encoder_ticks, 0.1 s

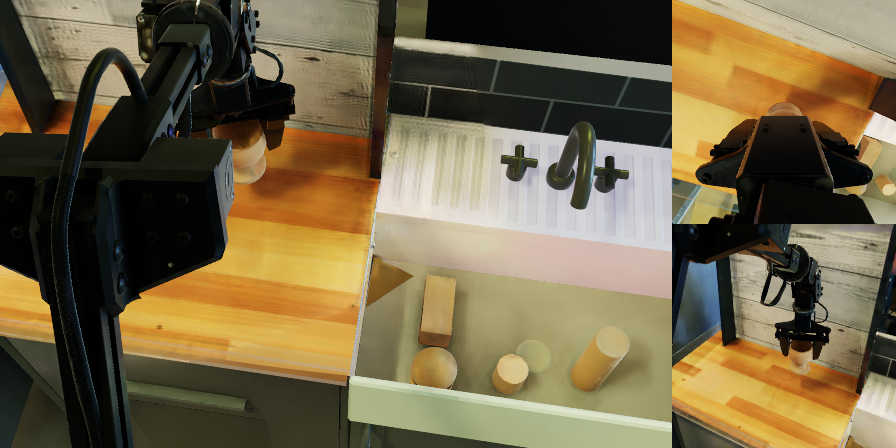R joints 8 34 -6 3 58 -14, 401 62 184, 5 2 -100, 37 -93 0, 48. Camera 3 -103 764, 49 10 -87, 20 -98 0
2145,2431,1984,2079,2704,1886,48

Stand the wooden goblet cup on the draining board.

2080,2388,2024,2081,2708,1864,36
